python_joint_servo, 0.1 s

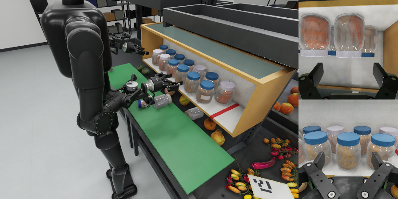R joints -9 -2 52 102 10 1 31, 405 -135 341, 99 11 -9, 11 -99 0, 86. L joints 6 37 -63 -115 126 -6 33, 411 294 338, 94 -3 -34, 3 100 -3, 86. Camera -9 -719 769, 31 71 -63, 91 -41 -1
right.servo_j([-0.157, -0.042, 0.913, 1.788, 0.168, 0.022, 0.545])
right.gripper.move(0.086)
left.servo_j([0.101, 0.640, -1.103, -2.004, 2.205, -0.108, 0.580])
left.gripper.move(0.086)

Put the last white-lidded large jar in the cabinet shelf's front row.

right.gripper.move(0.087)
left.servo_j([0.244, 0.627, -1.117, -2.115, 2.299, -0.099, 0.640])
left.gripper.move(0.087)
